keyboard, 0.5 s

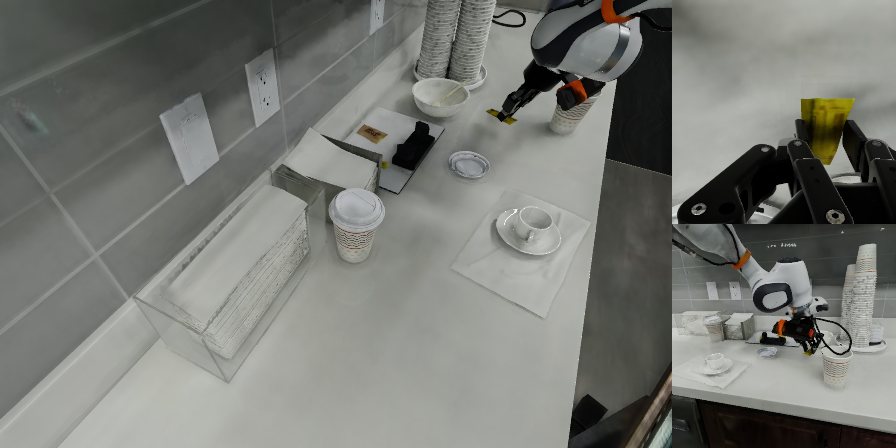R 438 524 856, -22 93 29, -80 0 -60, 30. Camera 576, 0 74 67, 100 -1 0

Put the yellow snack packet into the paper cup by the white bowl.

-
